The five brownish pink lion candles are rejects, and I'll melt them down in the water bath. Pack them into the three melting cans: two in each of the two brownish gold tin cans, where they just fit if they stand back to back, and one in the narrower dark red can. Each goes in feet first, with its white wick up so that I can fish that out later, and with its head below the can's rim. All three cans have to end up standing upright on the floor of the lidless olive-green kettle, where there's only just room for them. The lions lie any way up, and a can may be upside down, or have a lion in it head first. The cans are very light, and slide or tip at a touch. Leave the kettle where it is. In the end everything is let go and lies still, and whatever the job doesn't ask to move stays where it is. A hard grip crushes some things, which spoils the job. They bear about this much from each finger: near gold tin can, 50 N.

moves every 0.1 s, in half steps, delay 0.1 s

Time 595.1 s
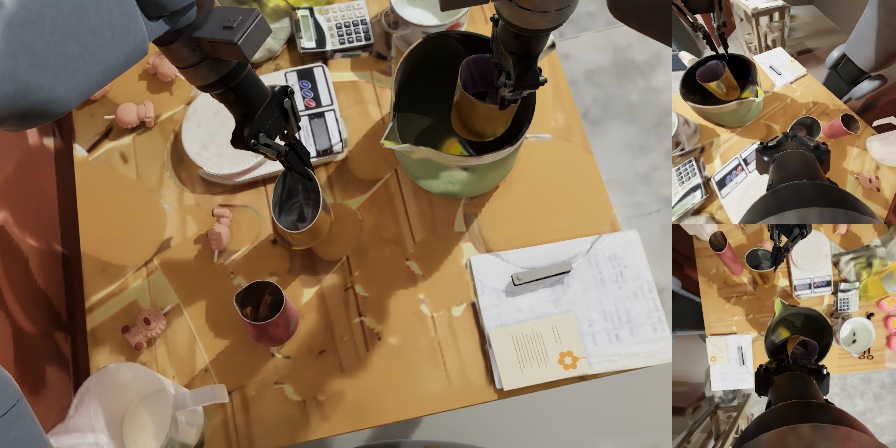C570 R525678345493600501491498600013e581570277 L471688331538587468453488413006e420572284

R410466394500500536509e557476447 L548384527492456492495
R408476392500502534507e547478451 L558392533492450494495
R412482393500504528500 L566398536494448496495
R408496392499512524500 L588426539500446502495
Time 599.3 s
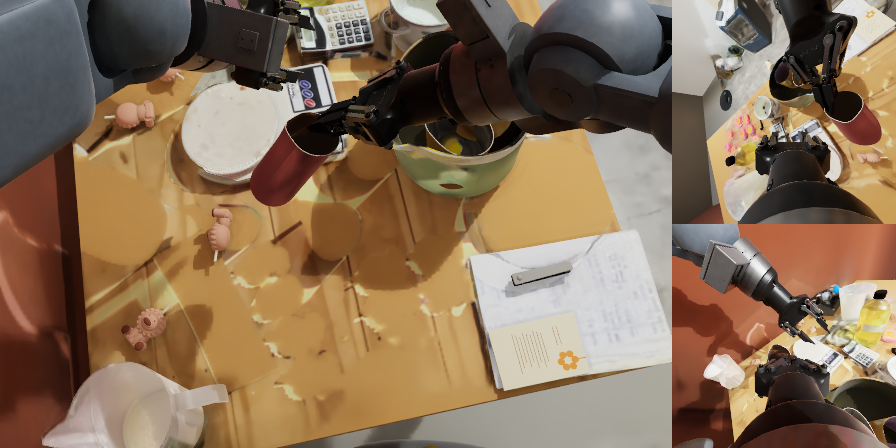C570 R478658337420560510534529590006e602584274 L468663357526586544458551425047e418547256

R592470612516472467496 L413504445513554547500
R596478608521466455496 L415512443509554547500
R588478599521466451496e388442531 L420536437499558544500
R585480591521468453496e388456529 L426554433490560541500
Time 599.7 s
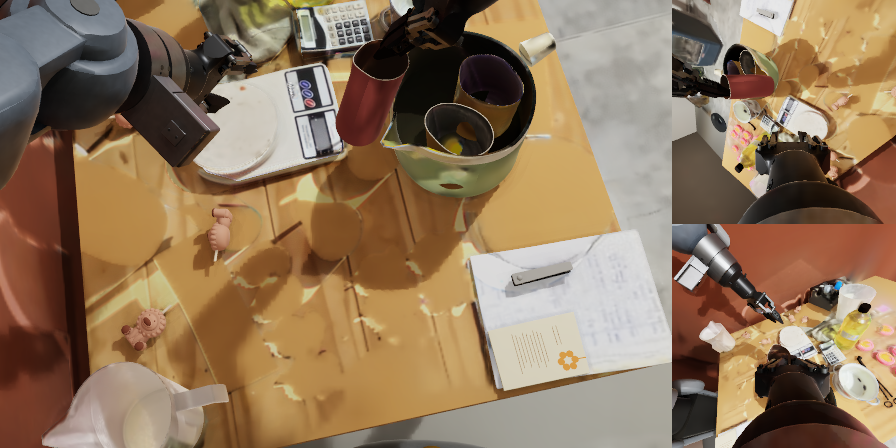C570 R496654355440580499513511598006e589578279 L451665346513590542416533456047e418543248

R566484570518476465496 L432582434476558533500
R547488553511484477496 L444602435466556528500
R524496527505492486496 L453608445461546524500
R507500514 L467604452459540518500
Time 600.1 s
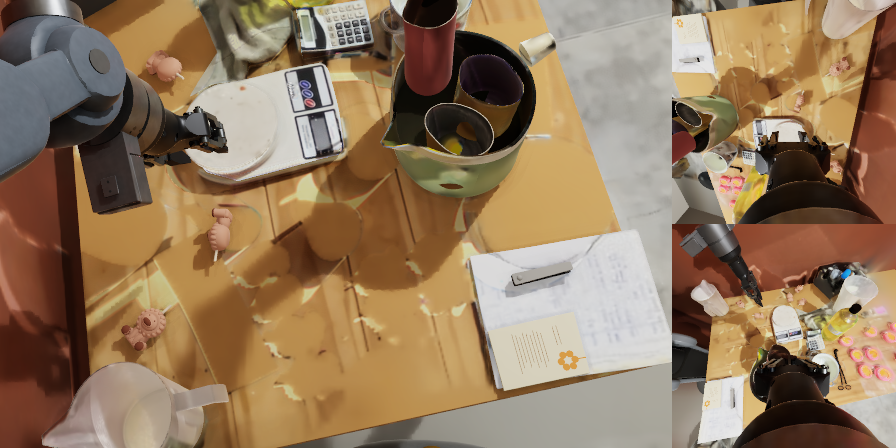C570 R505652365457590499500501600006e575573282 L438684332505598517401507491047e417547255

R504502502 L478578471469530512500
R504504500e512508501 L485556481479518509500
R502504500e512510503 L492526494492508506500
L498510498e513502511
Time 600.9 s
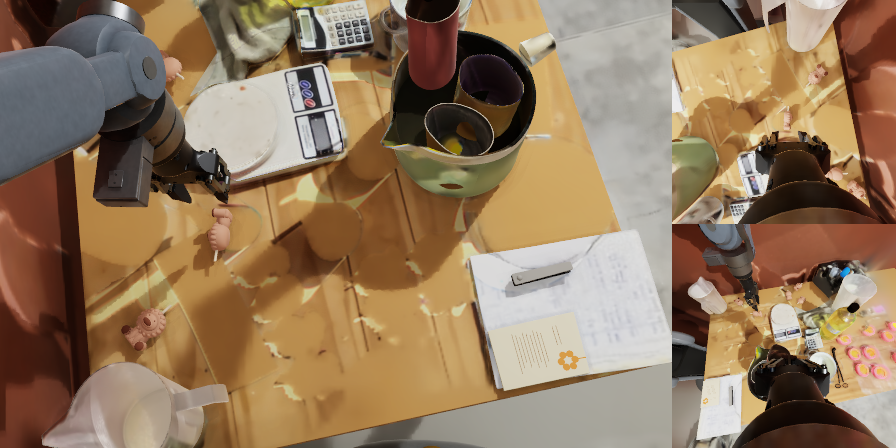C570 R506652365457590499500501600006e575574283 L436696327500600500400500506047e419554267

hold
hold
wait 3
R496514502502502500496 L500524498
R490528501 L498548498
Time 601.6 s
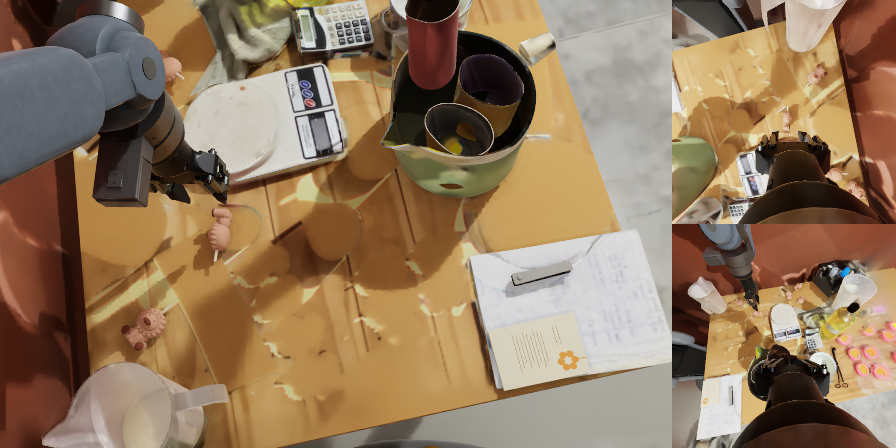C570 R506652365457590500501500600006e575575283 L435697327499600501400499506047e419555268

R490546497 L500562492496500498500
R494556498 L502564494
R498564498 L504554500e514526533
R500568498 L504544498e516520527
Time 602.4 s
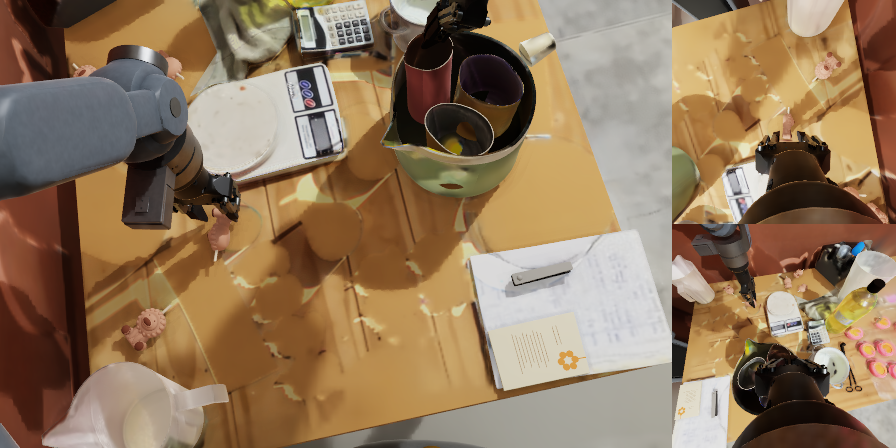C570 R505679365457590500501500600006e578585288 L435713327500600500400500506037e420563277

R496524500500500500514 L500500498500500500484
R498508500500500500511 L502500498500500500484
R498476502500500500508 L502474498500498500484
R500452502 L504448500500498500488
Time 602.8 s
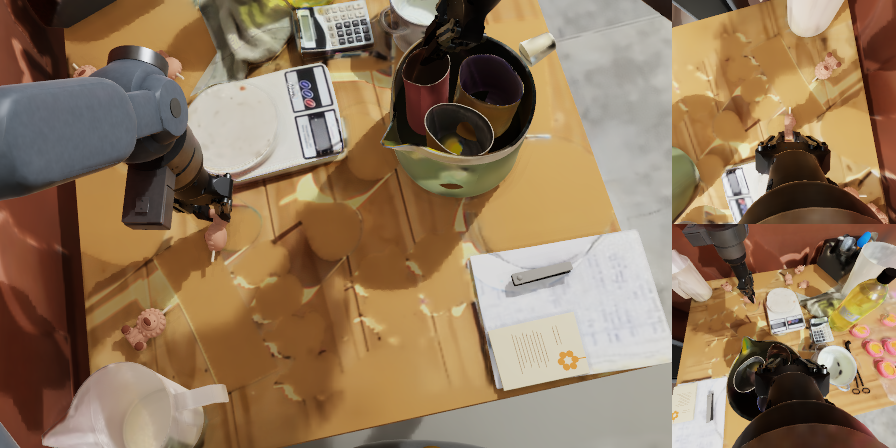C570 R504681364457590499501501600015e582587287 L435712326500600499400500505020e423561276

R489446477507510518500 L532428504498474500489
R479458447512518539500e634506440 L558426501496450502492
R478490405509520551510e669546418 L574428506496442504490
R461506385511520559510 L576434504496436504490e559470479
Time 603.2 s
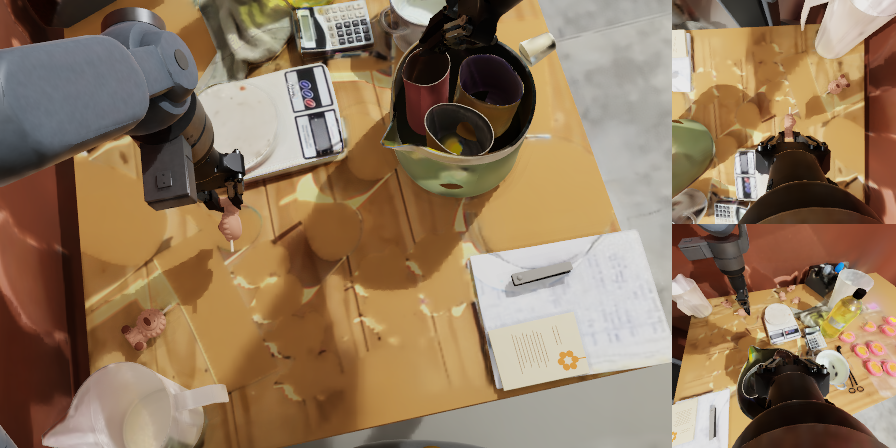C570 R503671361442581511513495599016e595588279 L444699326501600496402500479020e431554272

R459516375510520561513 L576436504496434502490e533478478
R461514375510520563508 L586436505496432500490
R461510377510520563511 L580438507496436502490
R463512380510522561508 L578440507496440502490e505490486
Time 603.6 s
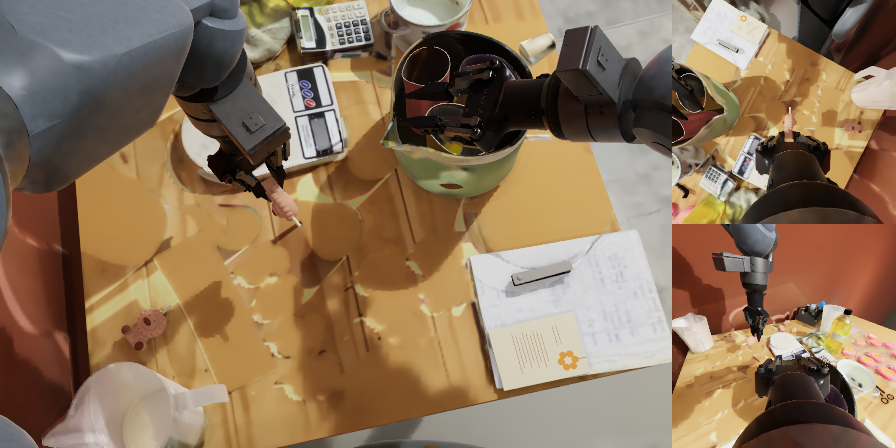C570 R497672341417545532532494594031e621605261 L461687326503600492425497434020e442549268

R467514388509522557511 L556454507498454502490e472498494
R470516394507520554507 L548466505498470498490
R477512420504514542507 L524482501498486498490
R483514443500510528500 L508492504e462508506
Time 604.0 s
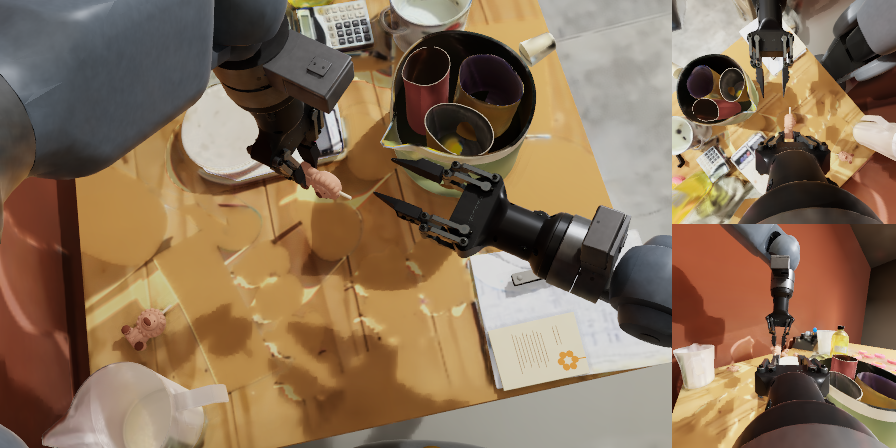C570 R491673319413504549549503587043e628622253 L472678326504599490449494414020e441548267

R491504475501506514500 Le460508506
R497508488e493500512 L506500500
Re495490510 L504500498
hold
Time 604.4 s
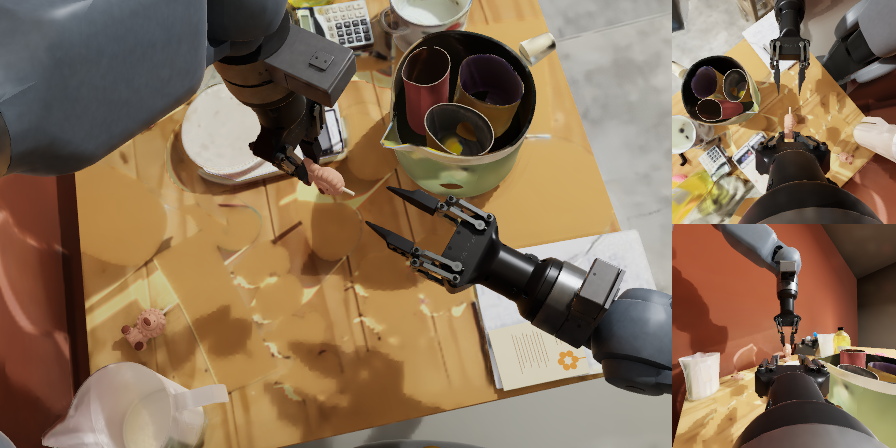C570 R490674316414498551550506586045e627627255 L472678327505599491449494414020e438549268

hold
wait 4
R479498509
R461496518498502502500
R451494521 Le461512508
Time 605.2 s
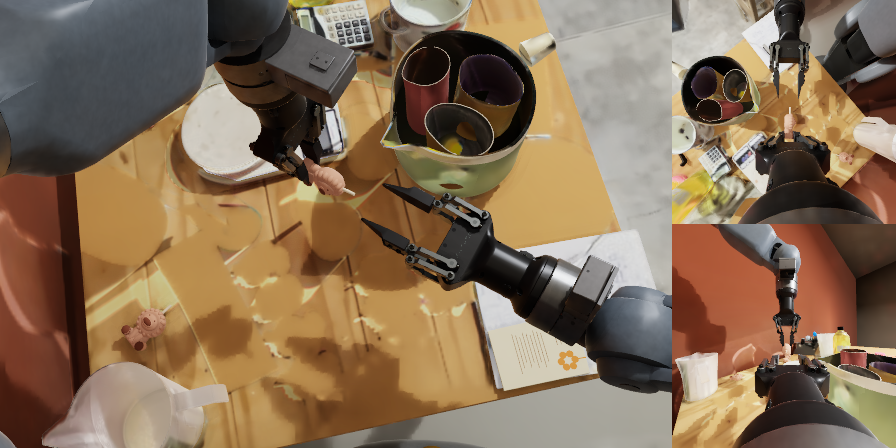C570 R487674318414498551551506586045e625627258 L472678326505599491449494414020e437549268

R453498523498500500500 Le449518511
R461498522e467496544 L504502498
R469498518e472494536
R485500509500500500492 Le461516508
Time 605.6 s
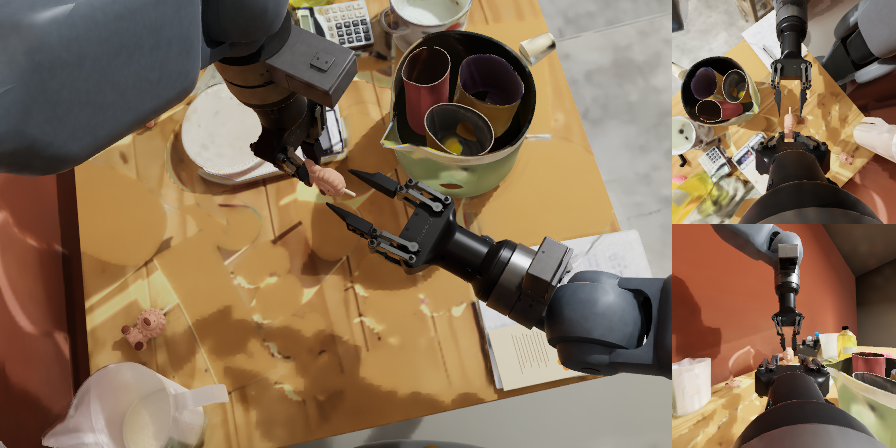C570 R478673322414498552551508585045e619628266 L472678326505599490449494414020e432551269

R498500504500502500492 Le451520509
R500500502500502500484
R498500498500498500484
R498500496500498500484 L500498502502500500529
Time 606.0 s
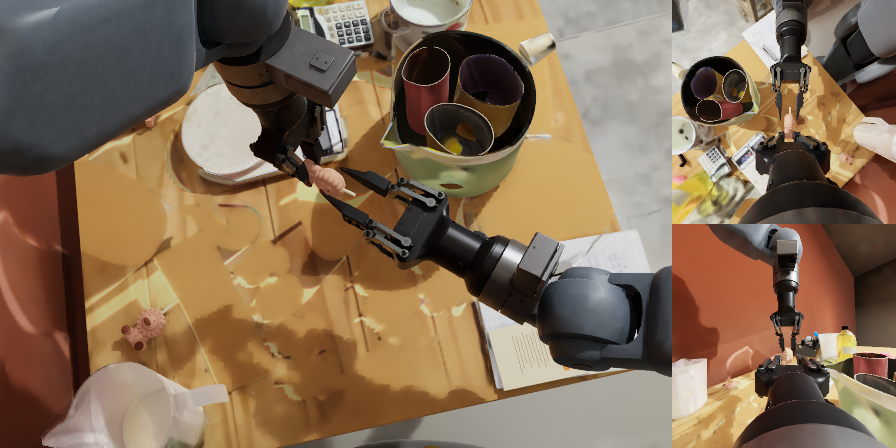C570 R477673323415498552552508585028e617628268 L472678326505599490449494414020e427553270

R500498500500500500485 L498498502502500500529e465516508
R523500485500500500488 L493474510502500502522e466510498
R544500471500500500492 L489452515502500502507
R557486489495492478492 L457476556511504511500
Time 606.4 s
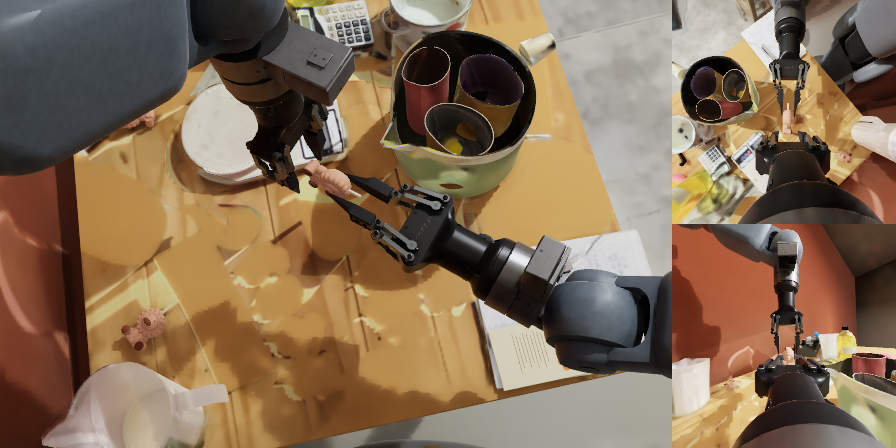C570 R480673322415498552552507585026e619625265 L471675327504599490449494414047e425554270

R555468513491482457492 L425514584519506519500
R547436551495478448490 L411540589519506523500
R532438562491476441490 L411542589519506523500
R530434576494476440490 L410542591521506523500e498534534
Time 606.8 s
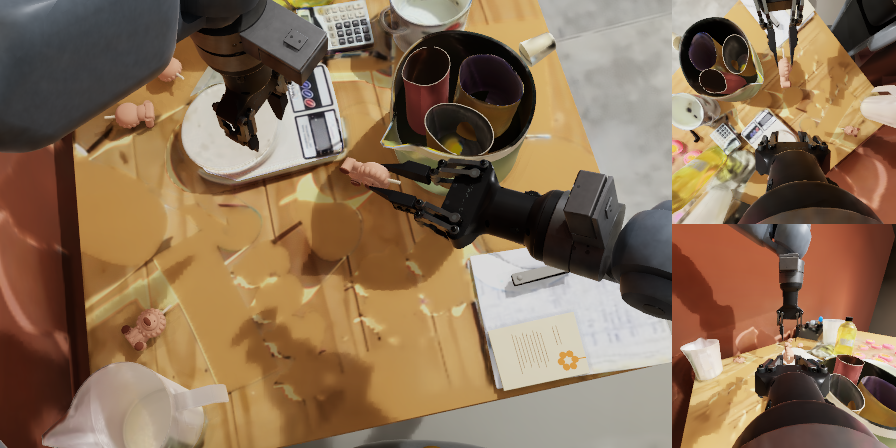C570 R491668326414537536539499592026e624605257 L454679345488599505445497417048e427556274

R531442580494476438490 L408544591521506523500e494538538
R533456584494476438490 L411546589519504521506
R533464588494478438490 L408544591519506523506
R535480588492480437490 L408544591521506523506
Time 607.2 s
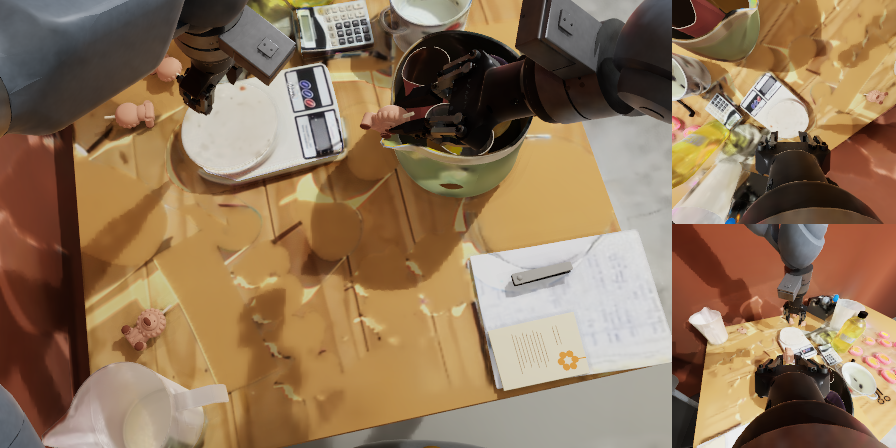C570 R497662339436575516517493598026e607583266 L436688364473594519440499420052e429564281

R537490588490480437490 L406544591521506523500e496554540
R537498584492480439490e322432562 L413540583519506523500e490558539
R533496584493482444490e318462555 L421538575517504519500
R528496568497488456490 L441528557513502513500
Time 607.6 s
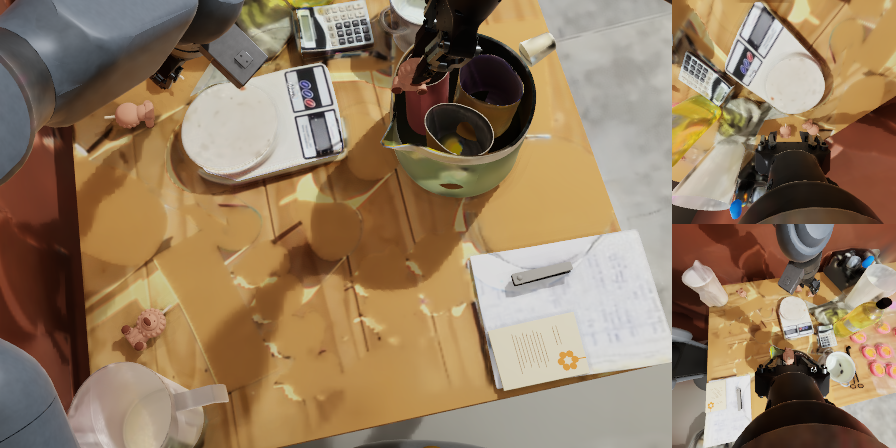C570 R504662353473596501496498600026e578570278 L419697381460585533436500423055e430573288

R517496551498492470490 L455518541509500511500
R513498525497496486490 L479506523506500506500
R503498512 L491500510e484510501
R506498504 L494498506e482506499
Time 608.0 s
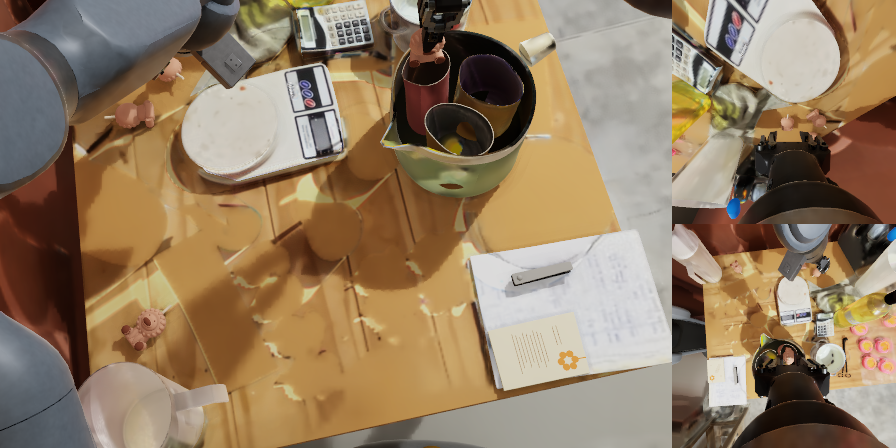C570 R505662359486599499492500600026e562570283 L414699385456582536435499424055e431578291

L496500502
hold
hold
hold
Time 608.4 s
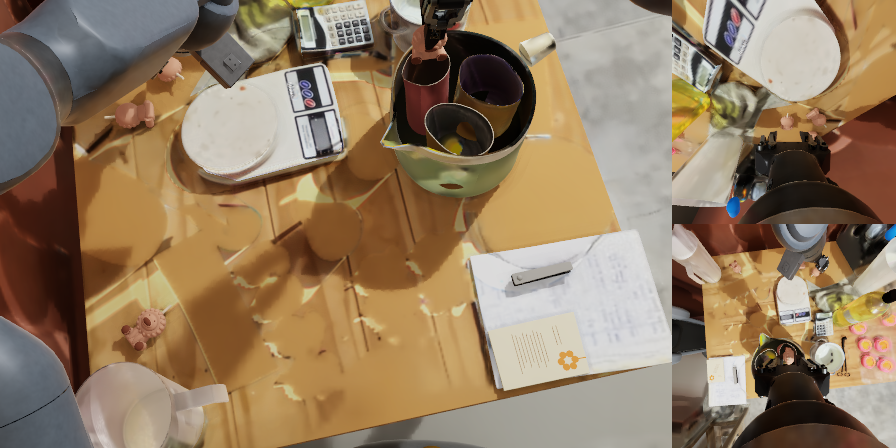C570 R506662359486599499492500600026e562570283 L413699386456582536436499423055e429578291

hold
hold
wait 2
R498518498502498498490 L492522508
R498536498502496496490 L483542517
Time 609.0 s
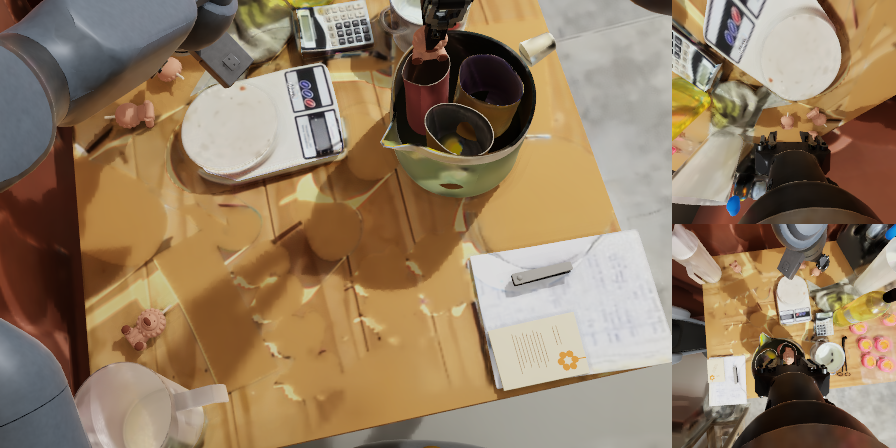C570 R506662359486599500492499600026e562570284 L413700386456582537436500423055e429580292

R498550494 L477554521
R498554496 L473550522
R502570492 L475542521e483544513
R505592482494500498490e515546525 L477534517e481540511
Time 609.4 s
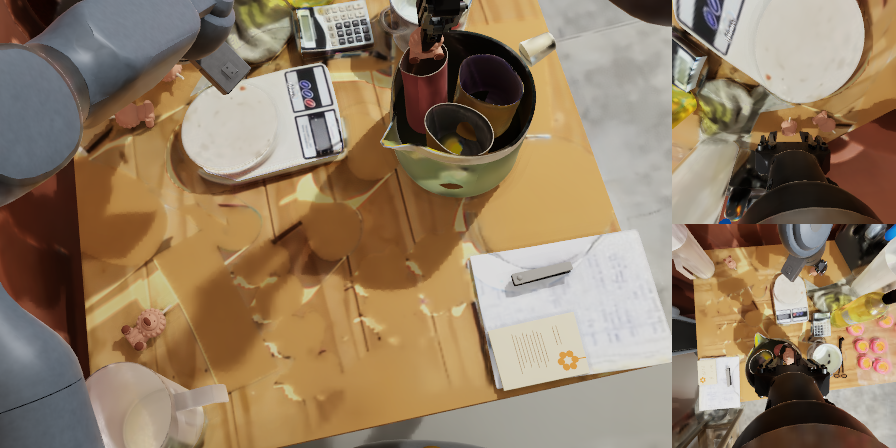C570 R505666361486599503492496600026e563571284 L408710390456582537436499424055e428588295

R505608484494498496490e514556529 L489518511502498498492
R505624484492498496490 L498504506502500498492
R505624484492498496514 L502496504500500500484
R505622486492498496500 L500498502500500500484
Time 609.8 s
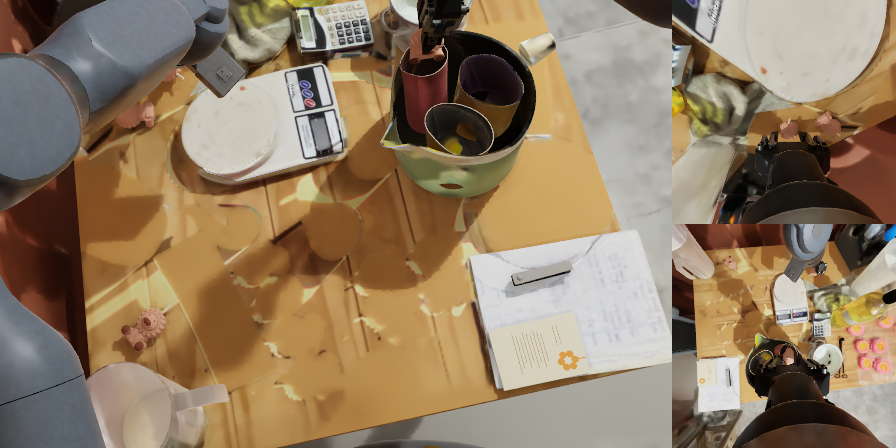C570 R505668361485599503492496600027e565573285 L407713391456582537436500423047e426591296

R503568480492498496500 L504474504500500500484
R500462494500500498496 L504450500500500498484
R490442493520488501500e536460470 L535432492496502494486e489452479
R479436489540478504500e567446452 L565432478493504490492
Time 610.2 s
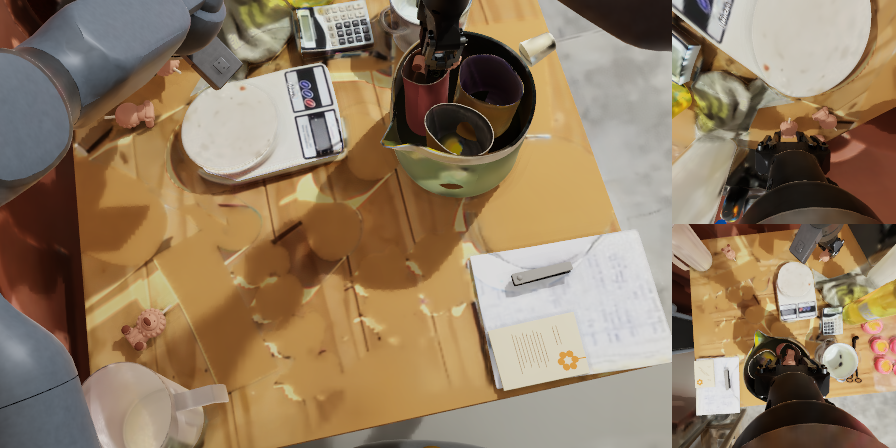C570 R506676359487599502490497599032e566576286 L408707390456583536436500423036e426588295

R468446470548470505506 L598442470489506485492
R462460462552464503507 L608448464487506485492
R462466458554462505509 L612450465487508485490
R463468456554462505506 L610448462487508485490
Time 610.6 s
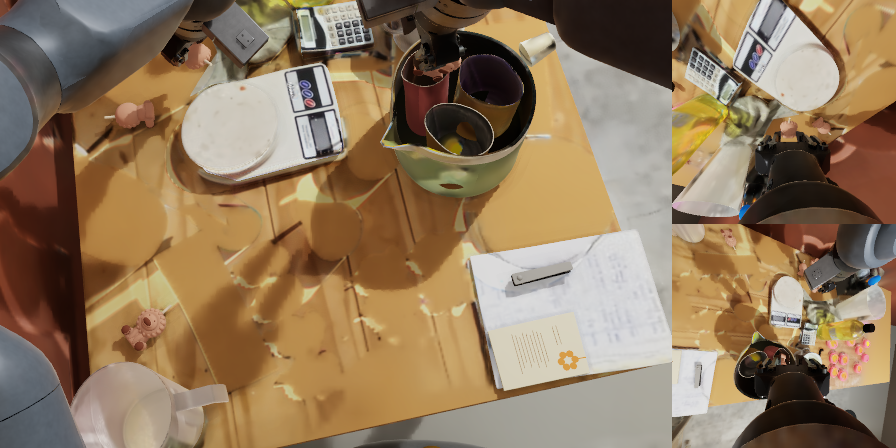C570 R500664358480591535472460587035e580567276 L427696384466589529434499425036e426579291

R466470458550466505507 L608448462487506485490
R466472460548468505505 L610448464487506483490
R476480469536476502505e520484471 L610448464487508483490
R486492473522484501500e503480478 L606446466487508485490
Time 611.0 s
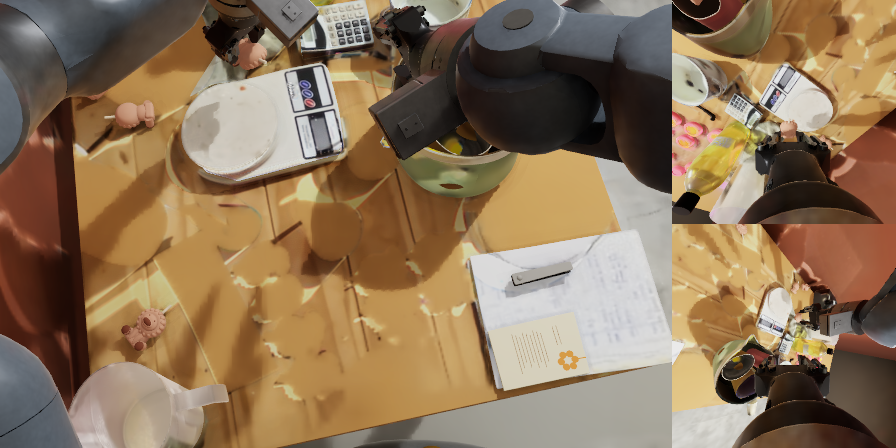C570 R494657353466572560457431558043e591565268 L449686375478595521430500428036e430573288

R493492490512492501500 L608446466487506485490
R498500494 L608446466487506485490
L598452472489506485490e514498501
L588456475491506487490e514500503
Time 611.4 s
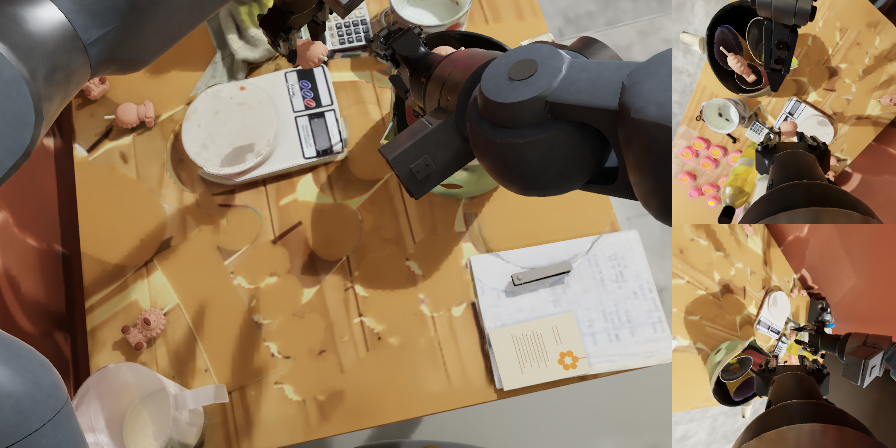C570 R493656351462568563455427551045e592562265 L471677367489599511427500431036e434570287

Re486484493 L563470482493504490490
Re485480491 L547480487496502494490
L520490495
L508496498
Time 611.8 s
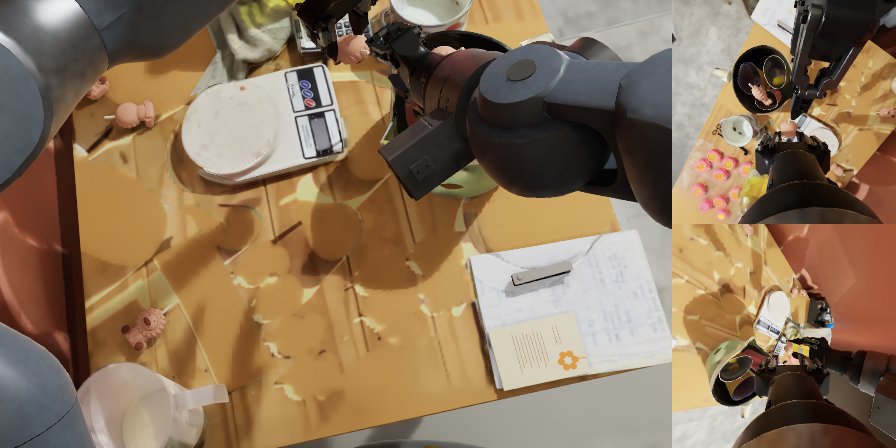C570 R493656351462567563454427551045e590561264 L483671363495600507426501433036e436570288

hold
hold
R491514514498500498500
R480528527
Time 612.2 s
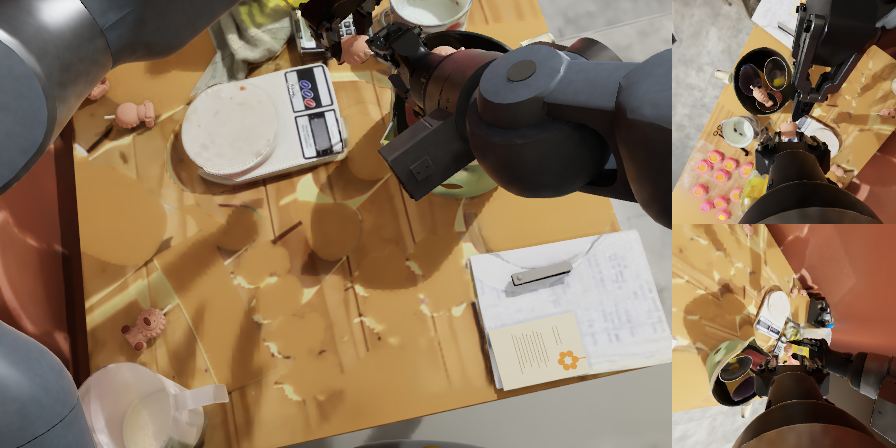C570 R492657351462568563454427551045e588561266 L484671363496600507426501433036e436570288

R480534535498502498500
R480534537e460512534
R484528533
R490524527
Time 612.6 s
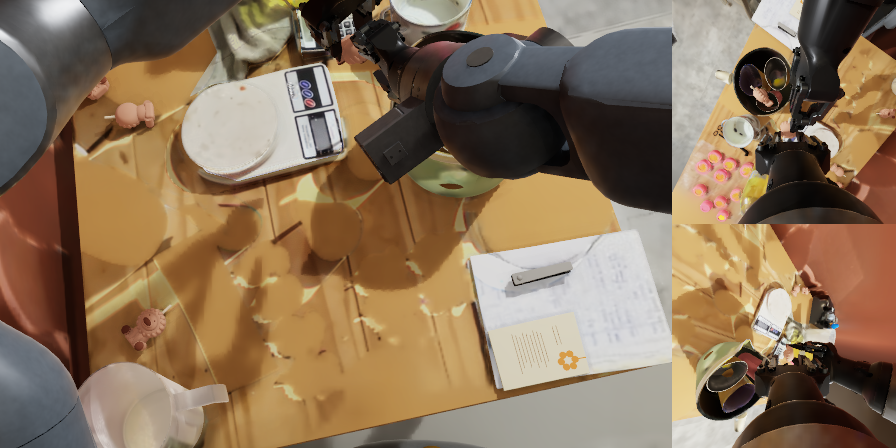C570 R487664358463569563453428552045e582563271 L484671363496600507426501433036e436570288

R495512516500500500492 Le492510506
R498504506500500498492 Le490510505
R500500504500500498484 L502504498
R502500502500500500484
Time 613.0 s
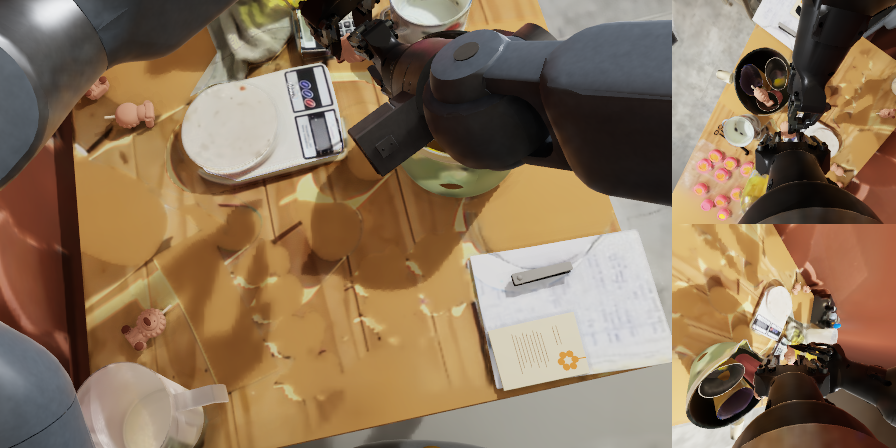C570 R487666359464569562453428552037e580564274 L484670363496600507426502433036e435571288

R502498502500500500484 L500502500498500500522
R502500502500500500485 L498502500500500500522
R511480485500500500488 L492476494506506502517
R520462467500500500492 L487452485510510507505
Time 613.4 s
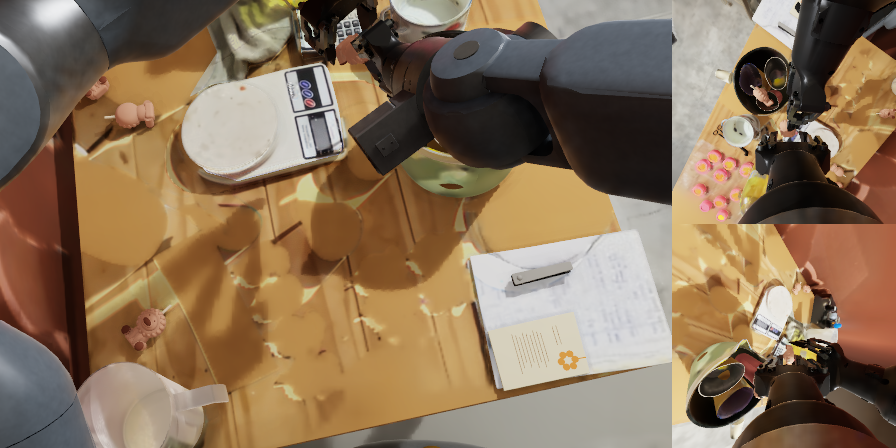C570 R487665359464569562453429552026e580563272 L483670363495600507426501433054e434570287

R554464465485498485492 L458484467529526516500
R584476471468496470492 L429536448545542527500
R606480504460496460490 L411570413542548533492
R611494521457496453490 L415574409542548533492
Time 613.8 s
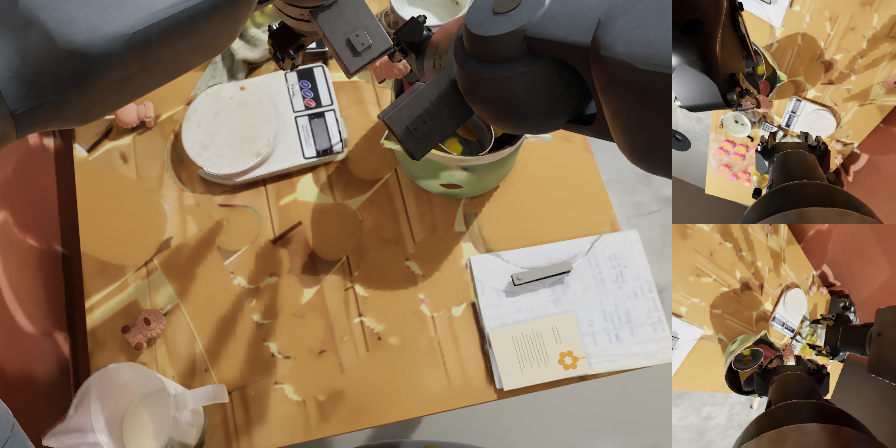C570 R500661351474584547441447561026e582557265 L473669359486593535413506451055e426559276

R609498528457496455490e451518543 L411578413540548532494
R603498528458496457490e456540560 L411588411536548530500
R573502524470498470490 L409592406517548525500
R545500521479498479490 L412594403497546524500
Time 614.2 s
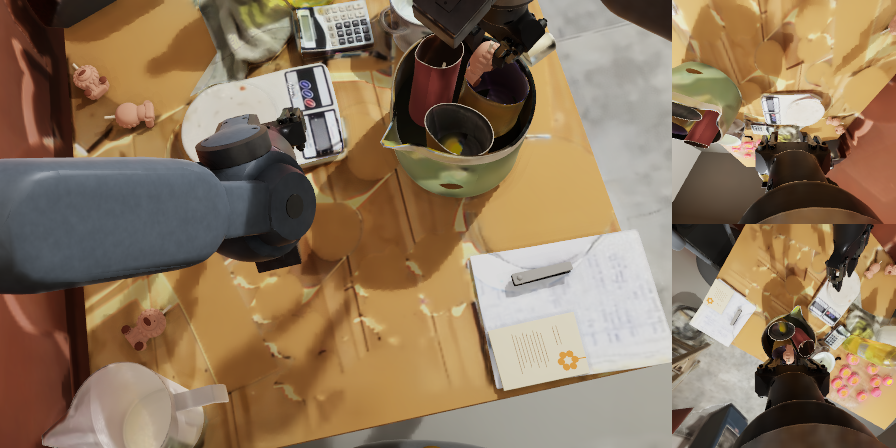C570 R522662353503599517428491569026e573559271 L455683346487573567401496486049e420553267

R525500512489500489490 L413558405473544520500
R505500510e505514510 L418532395449542519500
R502498502e514510505 L419502409447540517500
L421500413445538519500
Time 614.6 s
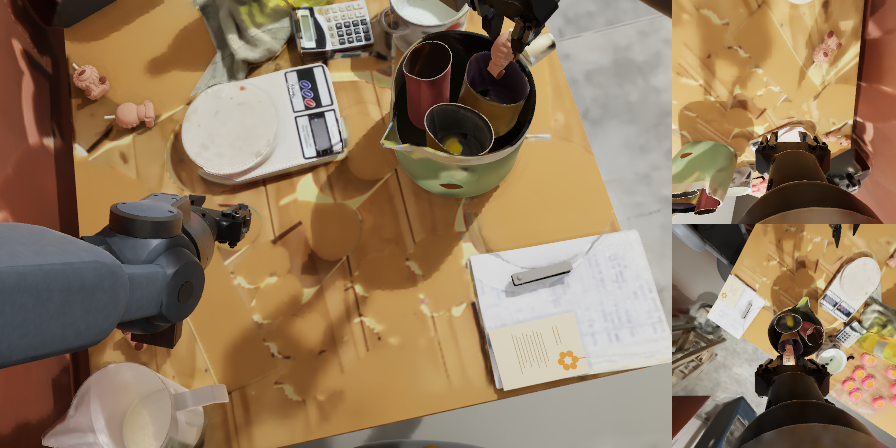C570 R527662355510599510427501569025e569562276 L439696324498587549404484524049e417548258

L419498417445538519500e520474465
L421498421447540519500
L422500423449536519500
L428502424449536519500
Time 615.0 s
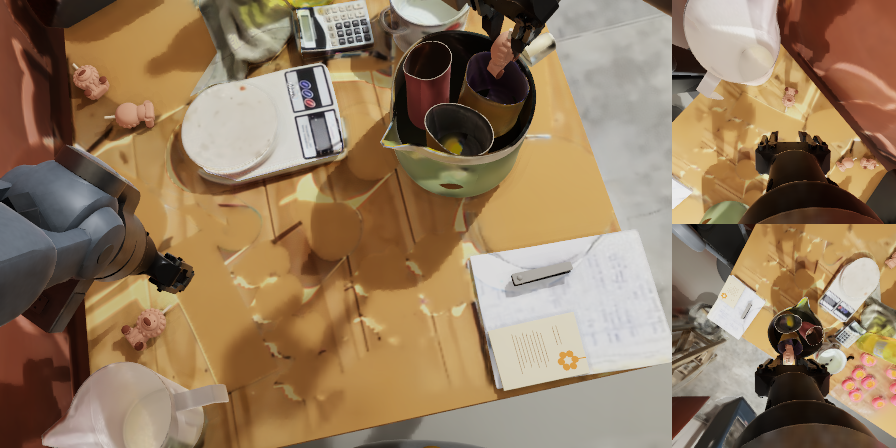C570 R527662355510599510427501569025e570563276 L424697303494599510419490558049e420544251

L445504443461526514500
L462504462473518508500e536506534
L479502483488510505500e531502522
Re510506503 L490500499
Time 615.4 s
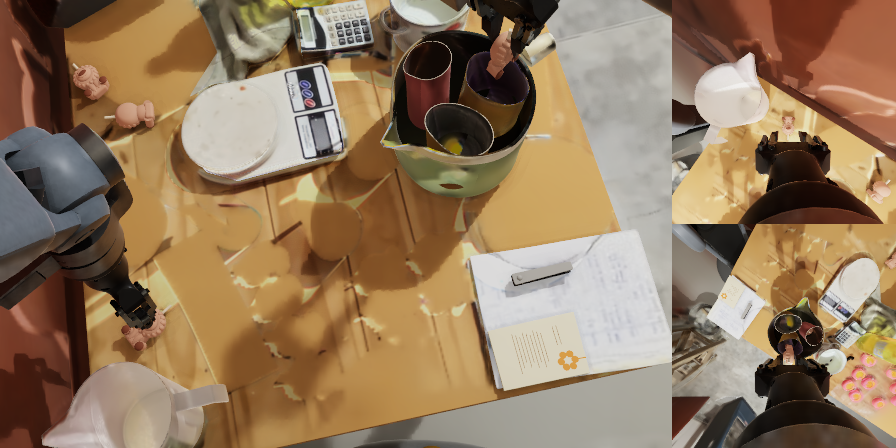C570 R527662355510599510427501569025e570563276 L414697292486598486432500573049e424545256

Re510506503
hold
hold
hold
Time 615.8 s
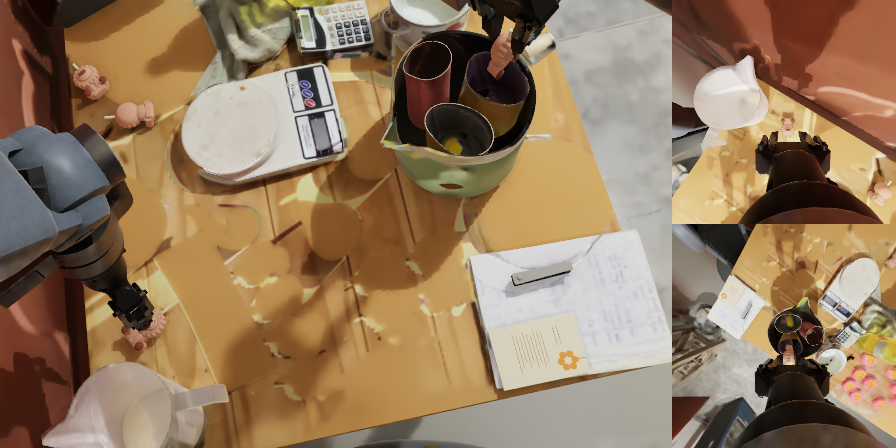C570 R527662355510599510427501569025e571564277 L414697292485598486432500573049e425545258

R506520502498506500490 L488522491
R512538505494510500490 L477542479
R510554503494506498490 L476556467
R506558502 L480558473
R502560498 L487552479
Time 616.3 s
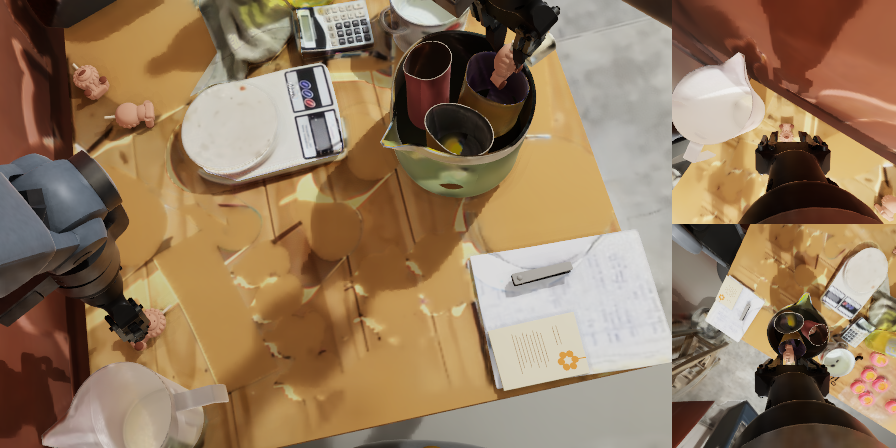C570 R528671355511599507430503572025e570568280 L409707288484598487432499573049e422549262

R506560494 L493546486
R504556492e521532515 L498526492498498500492e499516522
R504554494e523534515 L502508496500498500492e503506510
R498548494 L502500502500500500484
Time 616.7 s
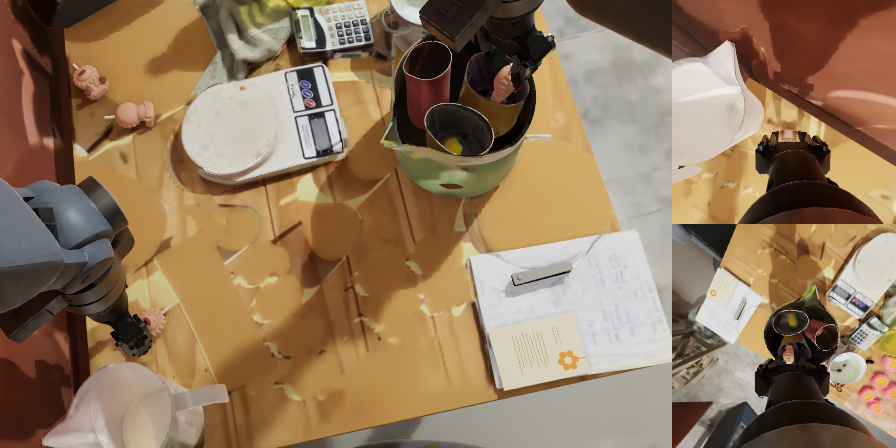C570 R529681355512599507430503572025e571572283 L408713286484598486432500573044e420553267

R498542498 L502502500500500500484
R500524500500500502514 L500500500500500500484
R502510498500500500506e516516505 L500500500500500500486
R502472500e518500495 L501476512500502498492
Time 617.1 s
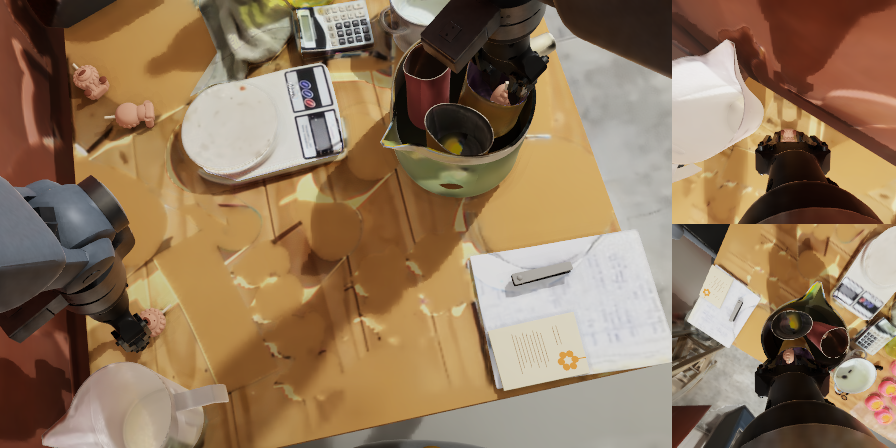C570 R529688354511599506430503572030e573576285 L408713287484598486432500573036e420553266

R498446498 L504450526500502498492
R482416503508496506500 L520432563506514494492
R470404504511494513500 L541430589511528487490
R424420499526482530500 L558432604515538481490
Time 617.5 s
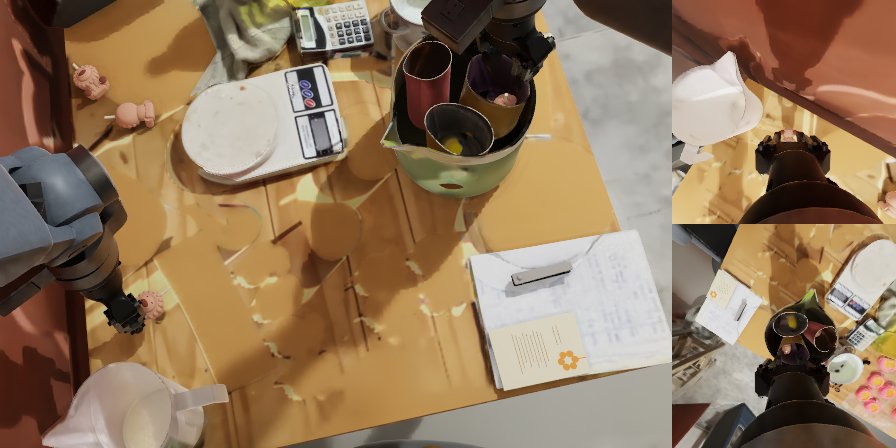C570 R527673354507599510429498570031e578572280 L413701296489599489440502580036e422548261

R386442499540470542500 L564434608515540481490
R375454483541466547507 L566436608513542481490
R373454480541466547507 L566436610515542479490
R375454483541466547508 L564436610515540479490
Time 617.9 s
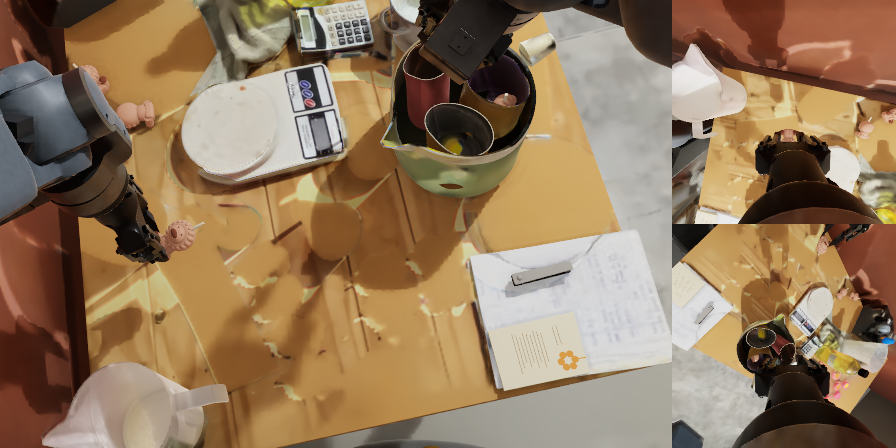C570 R505663356474590535424459550034e589569273 L424691314500600498464502593036e422546257

R373454482541466547505 L564434608515540479490
R385462481538470542506 L564436610515542479490
R395466482534472540500 L564438608513542481490
R423474487524480529500 L564438608513540481490
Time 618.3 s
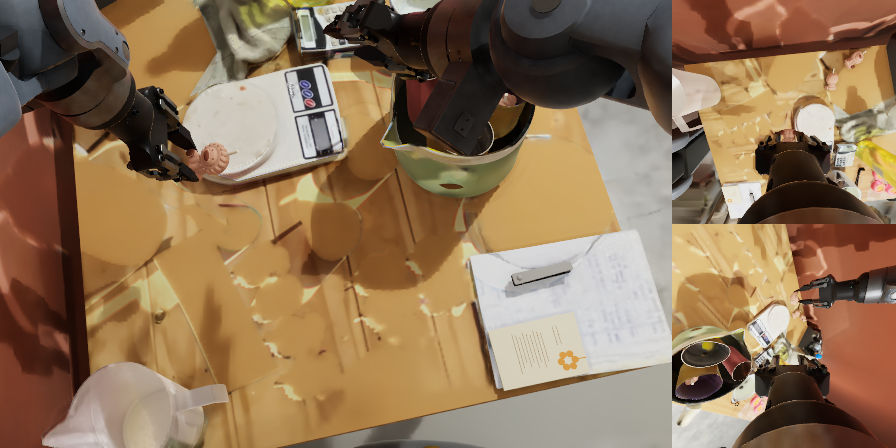C570 R479652354439562549436425515042e598576272 L438678335516599504495496600036e419548260

R450486493515488519500 L564436608515540479490
R474490498508494508500 L556440601513538481490
R492500498 L551444593511534483490e513538553
L538458572511524487490e514530541
